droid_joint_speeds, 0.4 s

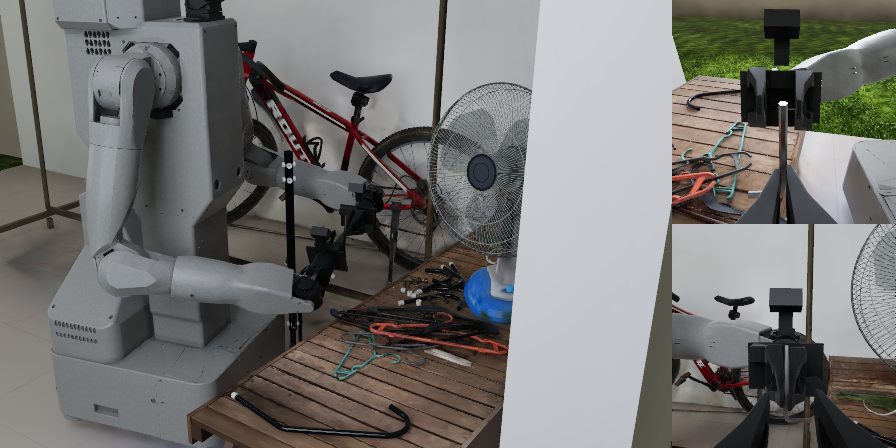R joints 4 -13 23 89 -32 19 71, 412 61 230, 4 92 40, 100 -4 1, 27. L joints -7 33 -10 -100 24 -3 78, 412 130 217, -4 -99 -13, -100 4 0, 4. Camera 996 -1599 904, -32 88 -34, 94 34 0

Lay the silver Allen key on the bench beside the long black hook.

[-0.02, 0.05, 0.05, 0.01, 0.06, -0.02, -0.07, 0.69, 0.00, 0.00, 0.00, 0.00, 0.00, 0.00, 0.00, 1.00]
